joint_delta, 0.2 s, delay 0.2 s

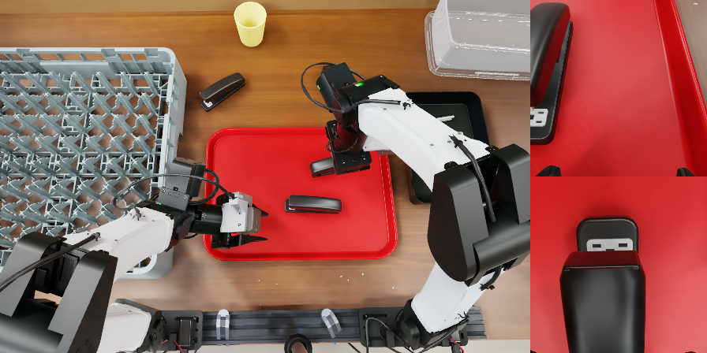R joints 20 113 79 -57 6 101, 336 -143 60, 0 -10 -100, -99 -14 1, 58. L joints -16 91 26 -2 58 65, 191 37 67, -6 -88 -47, -100 6 1, 47. Camera 64 30 785, 31 0 -95, -2 -100 0

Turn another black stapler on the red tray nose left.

R491516456550438469501 L500500501500499500501
